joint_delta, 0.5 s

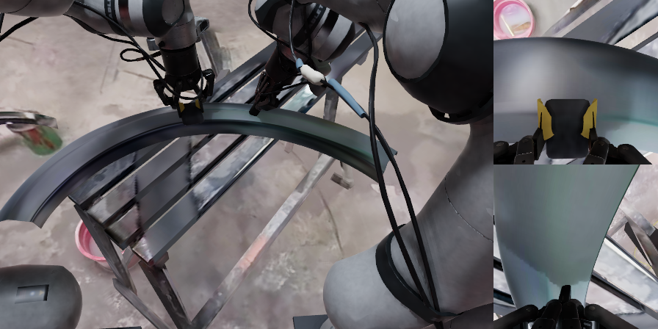R joints -1 6 9 -127 32 128 77, 518 -113 1006, -5 43 -90, -100 -1 6, 0. L joints 7 12 -30 -115 -1 121 -36, 514 47 1015, -13 -8 -99, 24 -97 5, 51. Camera -132 -25 1602, 62 -7 -78, -7 -100 4

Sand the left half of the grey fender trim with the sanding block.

R500514500493497509489501 L507501493502502499498459
